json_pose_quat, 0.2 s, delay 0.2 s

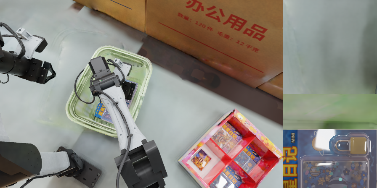R 356 202 79, 41 5 -91, 18 -98 2, 82. L 229 421 237, 32 5 -94, 18 -98 1, 82. Camera 147 -5 783, 30 16 -94, 48 -87 0
{"right": {"position": [0.356, 0.202, 0.079], "rotation": [0.007, -0.973, -0.089, -0.212], "gripper": 0.082}, "left": {"position": [0.229, 0.421, 0.237], "rotation": [0.009, -0.982, -0.088, -0.166], "gripper": 0.082}}

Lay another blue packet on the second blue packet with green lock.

{"right": {"position": [0.361, 0.196, 0.058], "rotation": [-0.008, -0.976, -0.083, -0.202], "gripper": 0.083}, "left": {"position": [0.229, 0.422, 0.237], "gripper": 0.083}}
